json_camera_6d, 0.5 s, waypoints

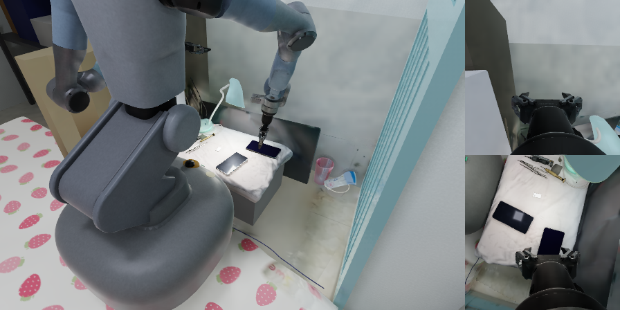R 137 -60 1320, -13 75 65, 23 -61 76, 96. L -138 -505 1277, 63 -28 73, 76 42 -50, 104. Camera 905, 1 -78 -63
{"right": {"position": [0.137, -0.060, 1.320], "rotation": [-0.964, -0.250, 0.094, 0.232, -0.611, 0.757], "gripper": 0.096}, "left": {"position": [-0.138, -0.505, 1.277], "rotation": [0.164, -0.867, -0.471, 0.760, 0.415, -0.499], "gripper": 0.104}}

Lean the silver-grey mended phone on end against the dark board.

{"right": {"position": [0.082, -0.050, 1.285], "rotation": [-0.943, 0.148, -0.297, -0.325, -0.594, 0.736], "gripper": 0.103}, "left": {"position": [-0.138, -0.505, 1.277], "rotation": [0.164, -0.867, -0.471, 0.760, 0.415, -0.499], "gripper": 0.104}}
